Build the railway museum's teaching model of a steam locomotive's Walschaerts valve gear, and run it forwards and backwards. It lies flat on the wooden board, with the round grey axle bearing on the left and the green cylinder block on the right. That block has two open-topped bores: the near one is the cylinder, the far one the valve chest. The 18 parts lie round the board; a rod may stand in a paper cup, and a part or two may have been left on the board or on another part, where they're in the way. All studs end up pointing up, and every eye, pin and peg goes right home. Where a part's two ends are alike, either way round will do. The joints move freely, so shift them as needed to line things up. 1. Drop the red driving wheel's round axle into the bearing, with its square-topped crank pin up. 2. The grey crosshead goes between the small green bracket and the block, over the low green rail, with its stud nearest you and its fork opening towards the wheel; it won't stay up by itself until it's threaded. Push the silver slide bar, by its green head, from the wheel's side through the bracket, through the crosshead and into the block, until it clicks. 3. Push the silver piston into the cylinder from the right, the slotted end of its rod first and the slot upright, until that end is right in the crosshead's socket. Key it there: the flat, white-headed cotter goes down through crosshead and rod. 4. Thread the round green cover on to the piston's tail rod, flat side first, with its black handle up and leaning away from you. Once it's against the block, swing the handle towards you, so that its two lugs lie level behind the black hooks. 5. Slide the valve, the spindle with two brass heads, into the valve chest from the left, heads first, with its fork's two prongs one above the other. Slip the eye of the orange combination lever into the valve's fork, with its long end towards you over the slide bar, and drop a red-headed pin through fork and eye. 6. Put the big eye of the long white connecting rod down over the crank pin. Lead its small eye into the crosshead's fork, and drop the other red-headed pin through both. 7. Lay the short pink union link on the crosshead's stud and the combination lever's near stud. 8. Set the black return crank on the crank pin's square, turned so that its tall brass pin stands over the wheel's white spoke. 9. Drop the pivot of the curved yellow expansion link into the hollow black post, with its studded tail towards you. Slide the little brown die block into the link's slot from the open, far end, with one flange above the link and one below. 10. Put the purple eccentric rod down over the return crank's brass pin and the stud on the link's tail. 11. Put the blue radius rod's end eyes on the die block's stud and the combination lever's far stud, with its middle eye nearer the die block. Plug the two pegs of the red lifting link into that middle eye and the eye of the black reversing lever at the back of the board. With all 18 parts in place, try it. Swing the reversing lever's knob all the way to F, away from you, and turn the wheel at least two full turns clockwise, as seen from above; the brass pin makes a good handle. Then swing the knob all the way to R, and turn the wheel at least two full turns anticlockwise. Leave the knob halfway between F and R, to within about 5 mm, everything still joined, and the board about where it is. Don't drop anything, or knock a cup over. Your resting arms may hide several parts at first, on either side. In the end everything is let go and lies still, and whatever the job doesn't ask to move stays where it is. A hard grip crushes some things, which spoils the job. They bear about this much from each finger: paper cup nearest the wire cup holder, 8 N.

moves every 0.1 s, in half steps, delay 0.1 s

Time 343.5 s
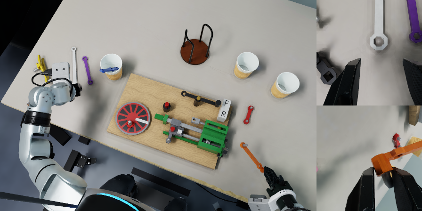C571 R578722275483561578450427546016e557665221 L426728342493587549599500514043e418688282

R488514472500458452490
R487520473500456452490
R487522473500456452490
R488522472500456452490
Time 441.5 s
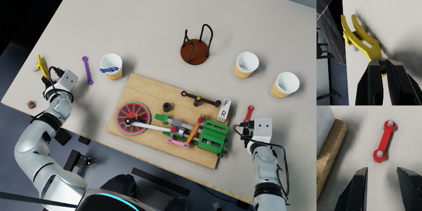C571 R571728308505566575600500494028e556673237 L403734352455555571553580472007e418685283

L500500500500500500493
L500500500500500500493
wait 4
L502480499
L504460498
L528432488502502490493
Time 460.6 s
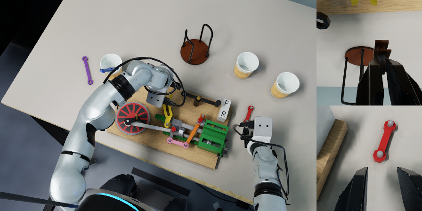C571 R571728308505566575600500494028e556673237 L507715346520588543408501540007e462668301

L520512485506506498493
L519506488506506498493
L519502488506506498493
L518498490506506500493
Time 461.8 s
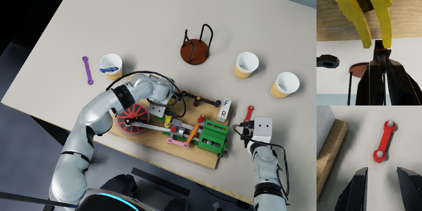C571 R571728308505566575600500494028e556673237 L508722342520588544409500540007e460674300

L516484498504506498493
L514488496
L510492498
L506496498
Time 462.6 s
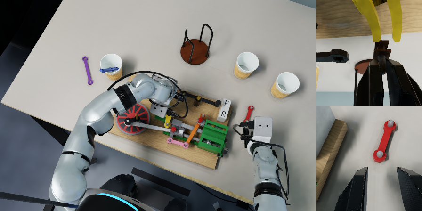C571 R571728308505566575600500494028e556673237 L510721341521587544410500543007e460674300

L495498498498496501493
L489498494497492503493
L492498492496492502493
L498500494
hold
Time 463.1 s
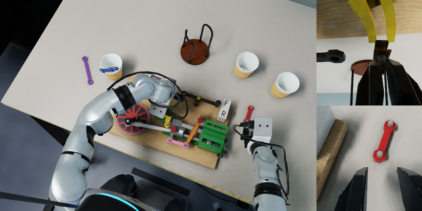C571 R571728308505566575600500494028e556673237 L508720341518588545408498540007e460674300

hold
hold
hold
hold
hold
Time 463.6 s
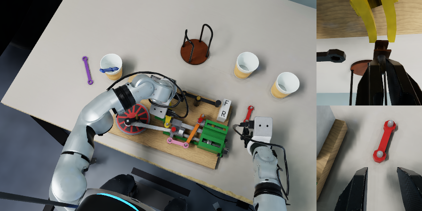C571 R571728308505566575600500494028e556673237 L508720341518588544408499540007e460674300

hold
L498502496
L499504492
L499502492
L500498494
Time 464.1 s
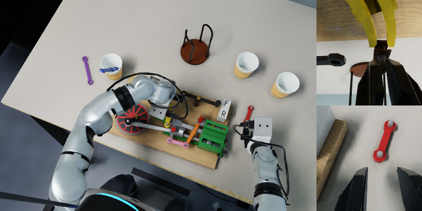C571 R571728308505566575600500494028e556673237 L508721339518588544408499539007e459675300

L498498494
L499498492
L498498490502498499493
L499498487500496500493
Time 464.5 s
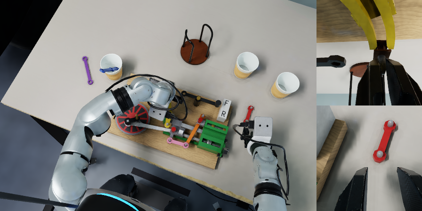C571 R571728308505566575600500494028e556673237 L507721339518588545408499538007e458676300

L498500486500492500493
L496502484500490500493
L500500489
L501500493
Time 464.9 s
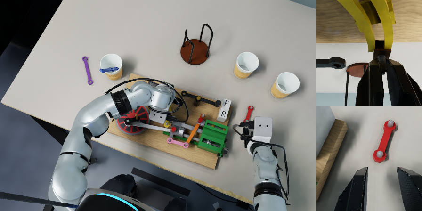C571 R571728308505566575600500494028e556673237 L506721337515587546406499533007e457678300

hold
hold
hold
L499502492498496501493
L497502488498490501493
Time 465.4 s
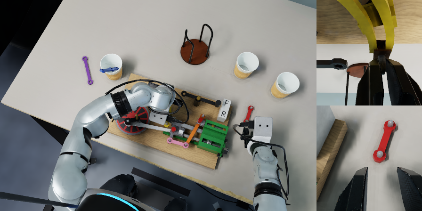C571 R571728308505566575600500494028e556673237 L506721336515587546405499532007e457678300

L498502484500488500493
L497504482500486500493
L497502482500484500493
L497502482498484501493
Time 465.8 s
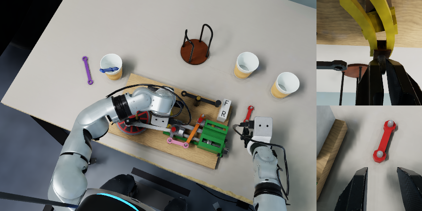C571 R571728308505566575600500494028e556673237 L506721334511587548403499524007e456680299

L497502482498484501493
L497502482498484501493
L497504482500482500493
L499502481500482500493e503498501
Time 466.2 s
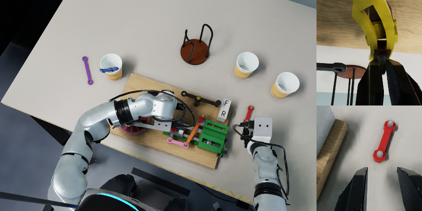C571 R571728308505566575600500494028e556673237 L505721331505587548401499512007e457682298

L499502487500490500493e501494502
L499504492
L501504497
hold
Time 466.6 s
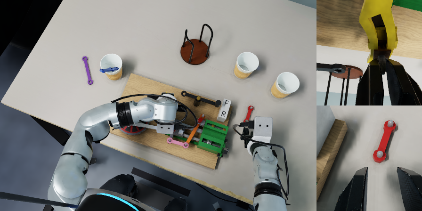C571 R571728308505566575600500494028e556673237 L505721330503587548400499508007e457682298

hold
hold
hold
hold
hold
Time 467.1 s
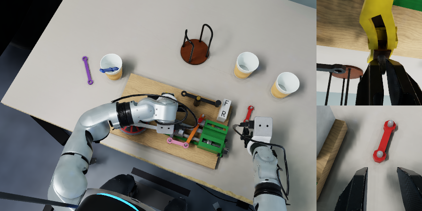C571 R571728308505566575600500494028e556673237 L505721330503587548400499509008e457682298

L499500498
L500498500
L500500500500500500516
L500500500500500500516
L501498502500500500512
L501496502
L501496502
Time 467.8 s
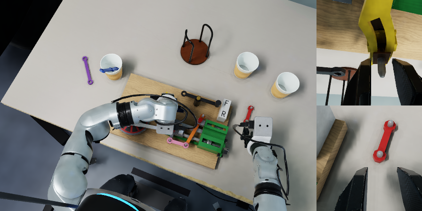C571 R571728308505566575600500494028e556673237 L504721330503588548400498509022e457682298

L503494503
L503494503
L500480494
L496468484
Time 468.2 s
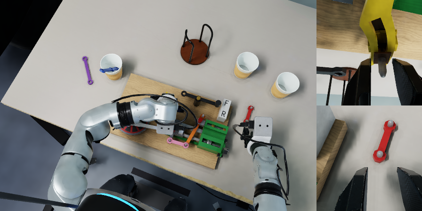C571 R571728308505566575600500494028e556673237 L504720329503588548400498509022e456680299

L489458479501492491515e479478511
L481456480499482487515e470462517
L462478492493464479508
L452506498488452472500
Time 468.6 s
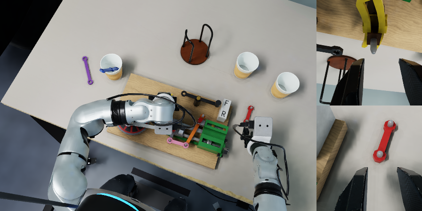C571 R571728308505566575600500494028e556673237 L501713327504587549400505499036e452679300

L440516512487438464500
L439508521489432459500e442508491
L437504526493430457500e442500491
L436510522489430459500
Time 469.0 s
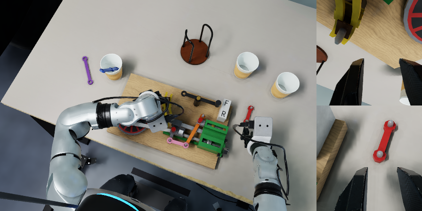C571 R571728308505566575600500494028e556673237 L489716331505589544412525460036e442681298

L435518516488432460500
L435510525490430456500
L434506528493428457500
L434506528491428458500e457502481
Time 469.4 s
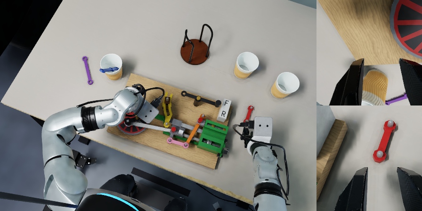C571 R571728308505566575600500494028e556673237 L476720333510591539449539423036e432683294

L432504528491428458500e462500481
L428510525489428459500
L430514525489428459500
L428508530492428460500
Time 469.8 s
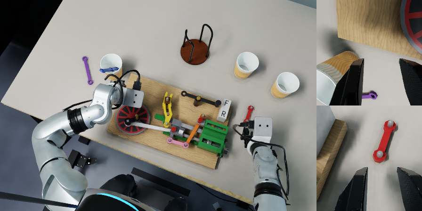C571 R571728308505566575600500494028e556673237 L465723336515591538490539409036e427686291

L425508529492428460500
L425508529492428460500
L423508528492428460500
L423510528490428461500
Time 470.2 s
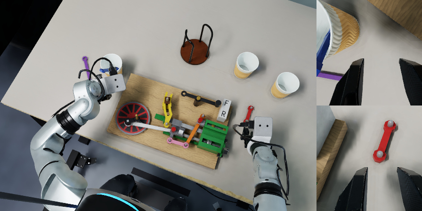C571 R571728308505566575600500494028e556673237 L454725341521589540538530413036e426690287

L419510525489428463500
L419512525488426462500
L418516521488428462500
L417518519488428462500
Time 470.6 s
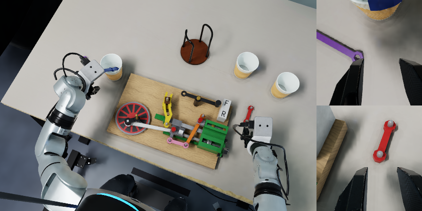C571 R571728308505566575600500494028e556673237 L442727345524587543577510437036e427692285

L444510512493454477500
L469506504496478491500
L489502500
L494500500
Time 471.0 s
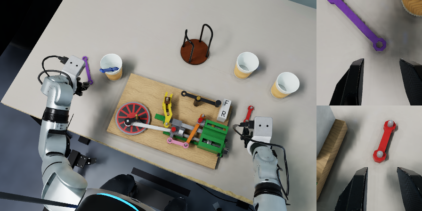C571 R571728308505566575600500494028e556673237 L435728347524586546589499454036e428693286

L496500500
L495502498
L496500500
L497500499
hold
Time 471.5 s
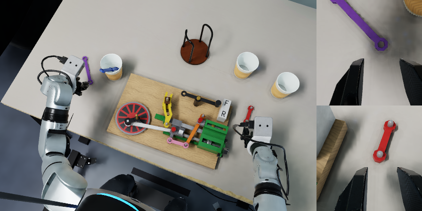C571 R571728308505566575600500494028e556673237 L435728347524586546589500454036e428693286

hold
hold
hold
L504516505498500501494
L511528511496500502494
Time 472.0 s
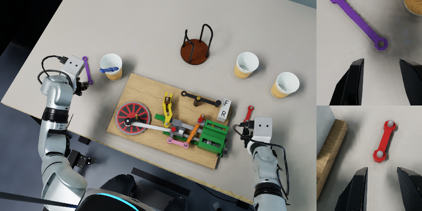C571 R571728308505566575600500494028e556673237 L435730347523586545589500454033e429693286

L514534514
L511522511
L508518510
L506516510
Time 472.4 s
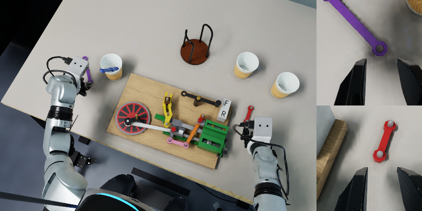C571 R571728308505566575600500494028e556673237 L437734349523587544589500454031e431693287

L508516510
L506514510
L506510510
L506510510
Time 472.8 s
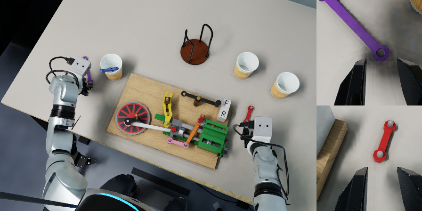C571 R571728308505566575600500494028e556673237 L437737350523587544589500454031e432693288

L508510510
L508510510
L508504508500500500493
L506500504500500500493
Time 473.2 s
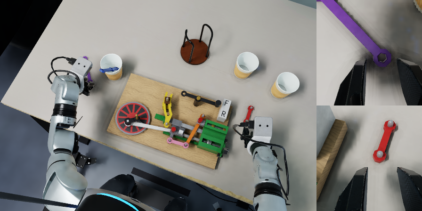C571 R571728308505566575600500494028e556673237 L438738351522587544589500454028e433693289

L505500502
L505500502
L505500502
L504500500
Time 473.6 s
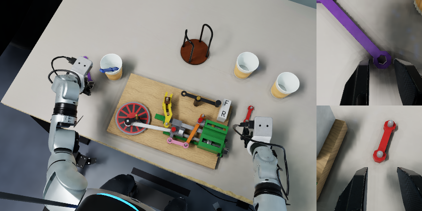C571 R571728308505566575600500494028e556673237 L438738351522587544589500455024e434693289

L504500500500502500475
L503500501500502500475
L500500500500500500483
L500500500500500500483
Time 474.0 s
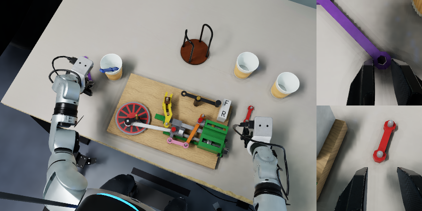C571 R571728308505566575600500494028e556673237 L438738351523587544589500454017e434693289

L500500500500500500483
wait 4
L502480499
L502462499
L510430492500514500490
L518408486500526500490
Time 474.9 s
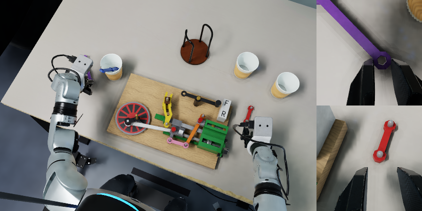C571 R571728308505566575600500494028e556673237 L439730351524587543587500450017e431689290

L528390478500536500490
L538388471497540499490
L544388466499548498490
L547398463497554497490
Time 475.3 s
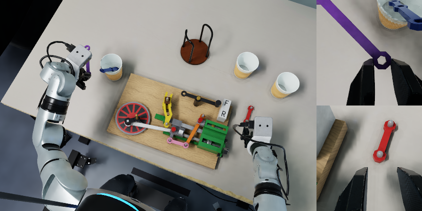C571 R571728308505566575600500494028e556673237 L444709347533587536571502430017e425681292

L548426459495558498490
L548448459497560497490
L547474457497560497490e481466495
L547480461499560498490e482468494
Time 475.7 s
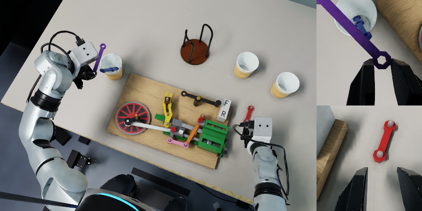C571 R571728308505566575600500494028e556673237 L451701341542588523546501411017e422674292

L548490460498560496490
L551496461498560496490
L546494464500560496490
L544494464500560496490
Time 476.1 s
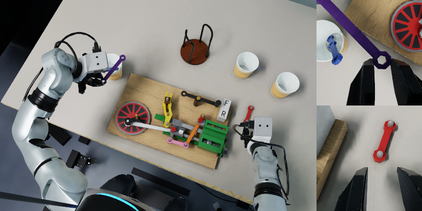C571 R571728308505566575600500494028e556673237 L460700333547588503506500400017e421671292

L544494464500560496490e506482508
L543494463498560496490e508476510
L543498463498560496490
L541504463496558495490
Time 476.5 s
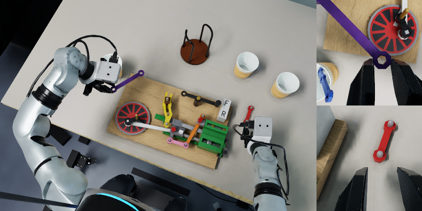C571 R571728308505566575600500494028e556673237 L468700326545588485468500405017e424668294

L540510462496558495490
L540514462496558495490
L542526461498558496490
L543532463498558496490
